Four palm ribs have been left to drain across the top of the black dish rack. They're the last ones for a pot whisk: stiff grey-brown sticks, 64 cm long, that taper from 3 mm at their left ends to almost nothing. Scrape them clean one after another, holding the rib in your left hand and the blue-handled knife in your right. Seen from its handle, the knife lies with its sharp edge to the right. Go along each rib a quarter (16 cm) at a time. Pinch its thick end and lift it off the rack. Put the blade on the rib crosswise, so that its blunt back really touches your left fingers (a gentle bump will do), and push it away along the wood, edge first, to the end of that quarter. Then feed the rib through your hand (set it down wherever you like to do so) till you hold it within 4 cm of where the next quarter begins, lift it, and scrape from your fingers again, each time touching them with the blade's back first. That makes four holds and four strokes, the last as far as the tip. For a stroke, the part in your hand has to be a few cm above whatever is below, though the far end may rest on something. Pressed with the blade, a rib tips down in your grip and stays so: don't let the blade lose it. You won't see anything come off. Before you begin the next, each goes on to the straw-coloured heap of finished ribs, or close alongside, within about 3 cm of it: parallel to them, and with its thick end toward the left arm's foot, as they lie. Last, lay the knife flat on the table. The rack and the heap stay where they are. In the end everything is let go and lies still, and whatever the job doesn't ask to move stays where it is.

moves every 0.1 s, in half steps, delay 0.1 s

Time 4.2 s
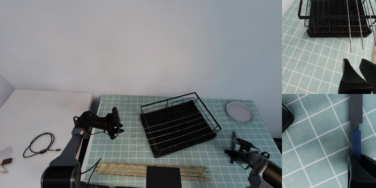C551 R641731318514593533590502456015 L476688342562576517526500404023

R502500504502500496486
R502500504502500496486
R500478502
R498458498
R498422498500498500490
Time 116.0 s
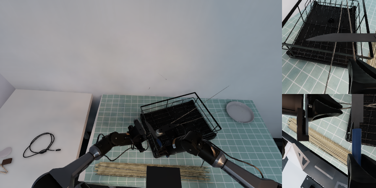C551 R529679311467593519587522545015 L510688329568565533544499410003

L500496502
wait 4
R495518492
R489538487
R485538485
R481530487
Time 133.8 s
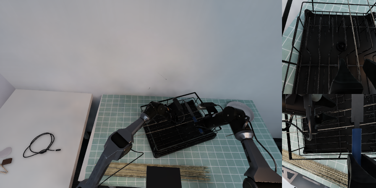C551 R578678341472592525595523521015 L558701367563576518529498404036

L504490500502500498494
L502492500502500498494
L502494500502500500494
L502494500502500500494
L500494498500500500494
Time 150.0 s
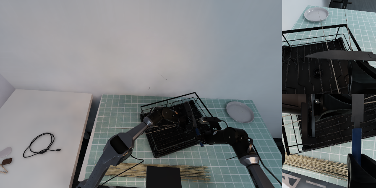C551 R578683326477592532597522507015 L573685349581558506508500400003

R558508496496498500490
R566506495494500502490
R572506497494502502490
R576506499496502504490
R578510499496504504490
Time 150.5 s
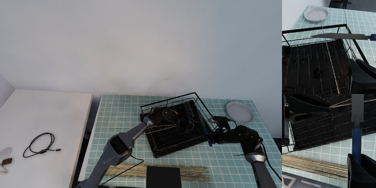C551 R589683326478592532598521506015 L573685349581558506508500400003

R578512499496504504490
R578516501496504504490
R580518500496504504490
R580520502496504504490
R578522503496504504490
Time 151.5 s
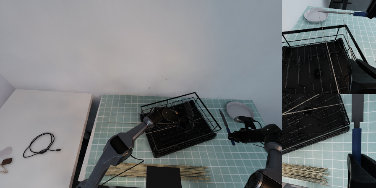C551 R623689330481593532598521498015 L574685349581558506508500400003

R494498496
R492496497
R492498497
R494498496
R496498498
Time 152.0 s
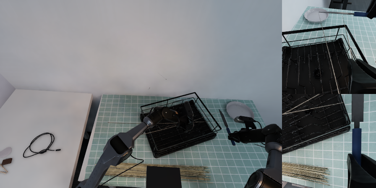C551 R623689330479592532597523498015 L574685349581558506508500400003

hold
hold
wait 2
L483500481500500502509
L465498460500502502500
L439494426500504502500
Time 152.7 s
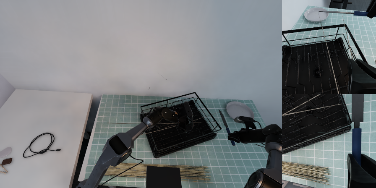C551 R622689329478592532597524498015 L572685348581559506508500400003

L425488399500506502500
L429492377506508504500
L442494364512510505500
L466504350521510509500
L481512341525510510500
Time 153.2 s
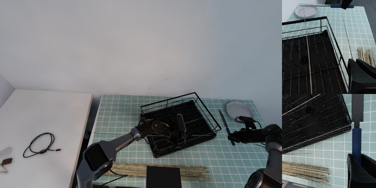C551 R622689329478592532597524498015 L558682325580560505503504400003

L491524344529510512500
L494532354531508512500
L499548392521504517500
L503558424513500519500
L507578457502496526500
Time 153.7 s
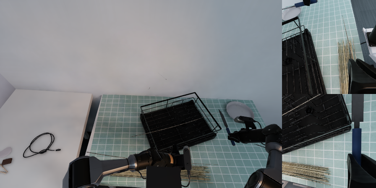C551 R622689329478592532597524498015 L557686296575565510495521402003

L510598475496494532500
L511618489491494537500
L512622495491494539500
L506610500490494535500
L500596502492496531500
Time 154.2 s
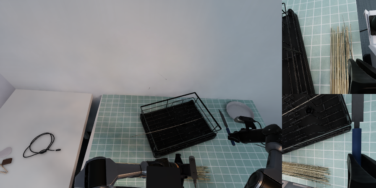C551 R622689329478592532597524498015 L560705291559580510495516401003

L492578505496498522500
L486566507497500518500
L479562511497500518500
L475564514497500518500
L471566512497500518500
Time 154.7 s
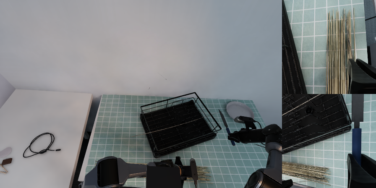C551 R622689329478592532597524498015 L559717291550586508494513401004

L469568512497500520500
L472556508497500516500
L478542506499500512500
L480530503499500510500
L484524503499500508500
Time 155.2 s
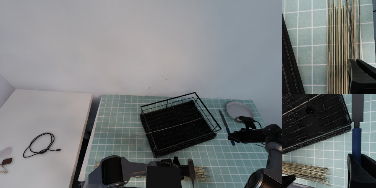C551 R622689329478592532597524498015 L557723292545589507493511401004

L486524505499500508500
L486524505499500508500
L486520503500500506500
L488514501
L494508500
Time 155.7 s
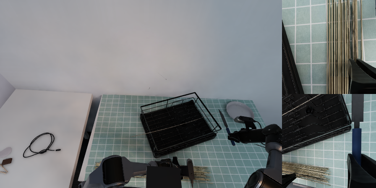C551 R622689329478592532597524498015 L556726292543590506492511401004

hold
hold
hold
L500496502
hold
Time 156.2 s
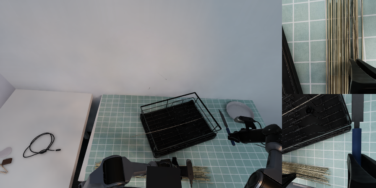C551 R622689329478592532597524498015 L555727292542590506492511401004

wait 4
L502492500501498488500
L502488500504498476500
L506490502504498478500
L510490503505500484500
L512490503503500490519
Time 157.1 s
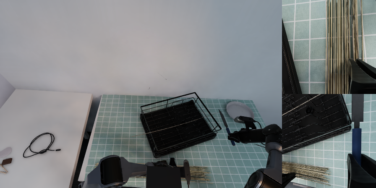C551 R622689329478592532597524498015 L554727292548588508493513401004

L510490501501500492519
L508490501502500494511
L508490501
L508490501
L508490499
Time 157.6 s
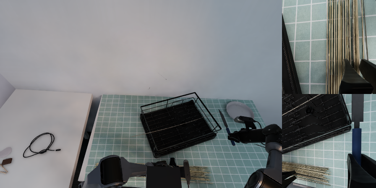C551 R622689329478592532597524498015 L554727292549587508494513401022

L506490500
R486478497502500500490 L504468502
R470456496504500500490 L500446502
R431452493506496502490 L486416507498498498500
R399456491506490502490 L475396514
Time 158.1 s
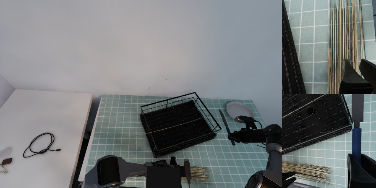C551 R620686329479592534597523499015 L555722292552585509494514401022

R367474487502482502490 L453376523498496498500
R346490481496478502490 L440364528496496498500
R340498479494478500490 L416380538494494498500
R344500475494478498490 L401400545492492497500
R348500478498480496490 L377442555492490495500
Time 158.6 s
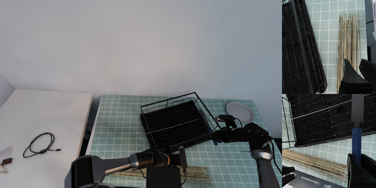C551 R591680326472591530596525513015 L544696300554583511499513401022

R350500482500480496490 L362478560490490495500
R351498484500480496490 L350500565490490495500
R351498486502480496490 L350504565489490493500
R349496490504482498490 L350504565489490491500
R347498495504482498490 L352502562489492489500
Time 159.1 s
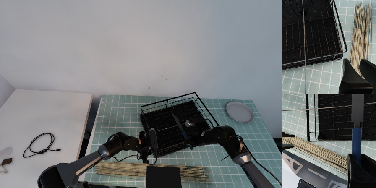C551 R558680320469592522593524529015 L514690316557581514512509401022

R347498497504480498490 L358502560489494489500
R347498497504480498490 L362500558489494487500
R372498499504484500490 L391500544491496487500
R396500499504488500490 L416500532489500489500
R438500502504492500490 L459502515491504491500
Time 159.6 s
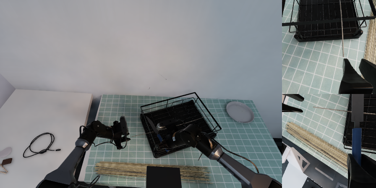C551 R528680317467593517588523542015 L483690331560578517522504403022

R470500508 L488498503493506492500
R489500511 L506498498496504494500
R493502511 L510496495496504494500
R495502510 L512498495496504494500
R495502510 L510498495496504494500
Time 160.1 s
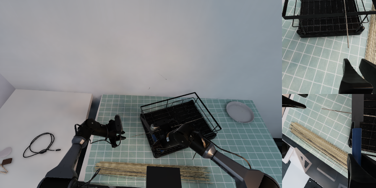C551 R524680317467593517587523544015 L479691332561577516522502403022

R495500508 L510498497496504496500
R496500504 L506498498
hold
hold
hold
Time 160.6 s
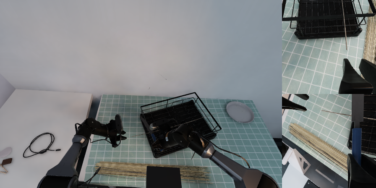C551 R523680318467593518587522545015 L480690332563576514521500402022

hold
L523510506500498498500
L547522513502498496500
L563532518502498494500
L566540522502496496500
L553544516
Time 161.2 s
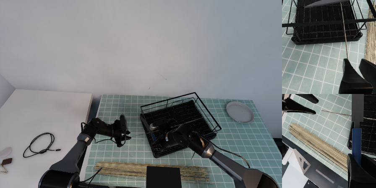C551 R523680318467593518587522545015 L488693334565575513520500402022

L543544511
L523534506
L510522503
L502512502502498500495
L500508500502498500495
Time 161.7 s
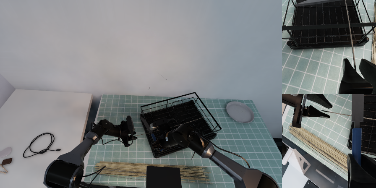C551 R523680318467593518587522545015 L494699336566574514521499402021

L498508498500500502494
L498508498500500502494
L498508498500498502494
L498506498500500502495
L498504498500500502495
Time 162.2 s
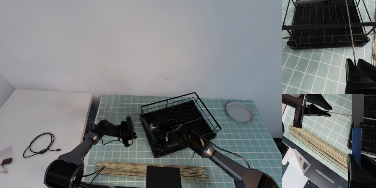C551 R523680318467593518587522545015 L494700336566574515522500402010

L500500498500500502495
L500500498500500500495
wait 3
L498500500500500500507
L500476500502500494500
L502452500503500486500
L520436503505486482500
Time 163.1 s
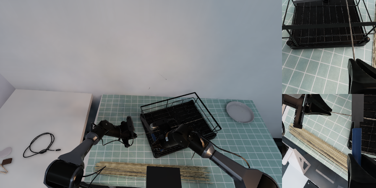C551 R523680318467593518587522545015 L494699335566573514522500402003

L539428509509470479500
L551434516507458481500
L556446520505452484500
L535464516503466490500
L517478513501480492500
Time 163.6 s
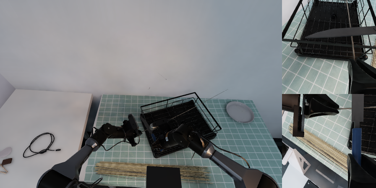C551 R523680318467593518587522545015 L502689336569566530540500408003

L503488508502492498500
L500492504
L502490502
L502490504
L502490502
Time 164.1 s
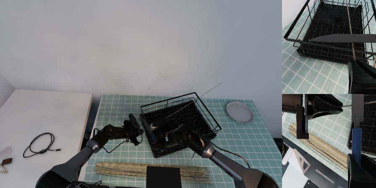C551 R523680318467593518587522545015 L503688337568565534545500411003

L500492504
L500494504
L500494504
L500496502
hold
hold
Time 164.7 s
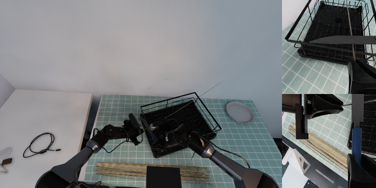C551 R523680318467593518587522545015 L504687337568565535545500411003

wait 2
R496516496
R491534491
R485534489
R479526489
R473516488
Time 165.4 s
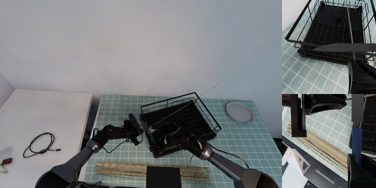C551 R522684317467593518586522545015 L504687337568565535545500411003

R471514484
R479510487
R489508493
R505506510
R518506523
